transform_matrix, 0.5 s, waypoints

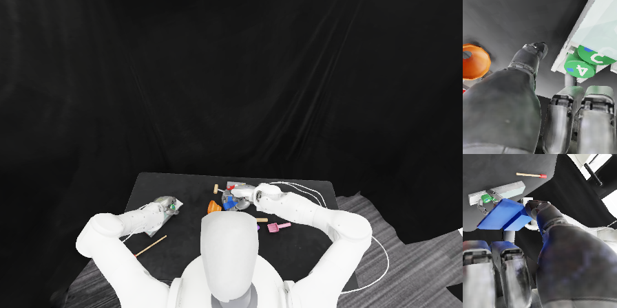R 413 17 229, -29 65 -70, -91 -41 0, 28, tips -34 -76 201, -33 -112 199, -19 -75 100, -1 -79 94, 18 -86 82. L 504 303 26, 13 -31 -94, 92 40 0, 41, tips -47 70 199, -46 120 199, -27 76 99, -7 78 93, 13 87 85. Camera -89 -5 1209, 64 0 -77, 1 -100 0
right matrix: 0.288 -0.912 -0.292 0.413 -0.639 -0.410 0.650 0.017 -0.713 0.000 -0.701 0.229; gripper: 0.028; thumb: -0.034 -0.076 0.201; index: -0.033 -0.112 0.199; middle: -0.019 -0.075 0.100; ring: -0.001 -0.079 0.094; little: 0.018 -0.086 0.082
left matrix: -0.380 0.915 0.133 0.504 0.861 0.403 -0.312 0.303 -0.339 -0.004 -0.941 0.026; gripper: 0.041; thumb: -0.047 0.070 0.199; index: -0.046 0.120 0.199; middle: -0.027 0.076 0.099; ring: -0.007 0.078 0.093; little: 0.013 0.087 0.085

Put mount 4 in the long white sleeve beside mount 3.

right matrix: 0.288 -0.912 -0.292 0.413 -0.639 -0.411 0.650 0.018 -0.713 0.000 -0.701 0.229; gripper: 0.015; index: -0.033 -0.113 0.200
left matrix: -0.381 0.915 0.135 0.479 0.860 0.404 -0.312 0.322 -0.340 -0.002 -0.941 0.021; gripper: 0.043; thumb: -0.047 0.071 0.199; index: -0.045 0.119 0.198
